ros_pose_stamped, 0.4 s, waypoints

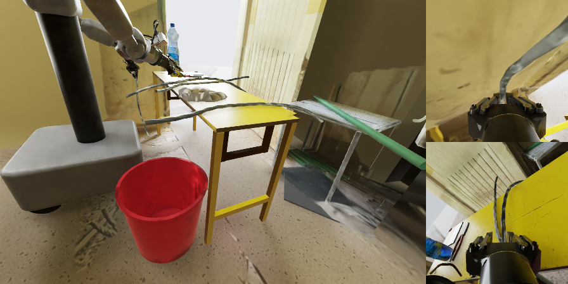R 461 -112 69, 78 46 -42, 10 -75 -65, 31. L 293 634 -78, 21 48 -85, 96 -26 9, 13. Camera 176 -1029 199, 42 78 -47, 90 -43 7
right_pose: {position: {x: 0.4611, y: -0.1122, z: 0.0692}, orientation: {x: -0.835, y: 0.110, z: -0.424, w: 0.333}}
right_gripper: {position: 0.0312}
left_pose: {position: {x: 0.2927, y: 0.6344, z: -0.0778}, orientation: {x: -0.757, y: -0.593, z: -0.241, w: 0.131}}
left_gripper: {position: 0.0130}

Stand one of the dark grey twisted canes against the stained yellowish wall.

right_pose: {position: {x: 0.4656, y: -0.1162, z: 0.0613}, orientation: {x: -0.834, y: 0.118, z: -0.427, w: 0.329}}
right_gripper: {position: 0.0300}
left_pose: {position: {x: 0.2932, y: 0.6454, z: -0.0878}, orientation: {x: -0.750, y: -0.608, z: -0.230, w: 0.123}}
left_gripper: {position: 0.0000}
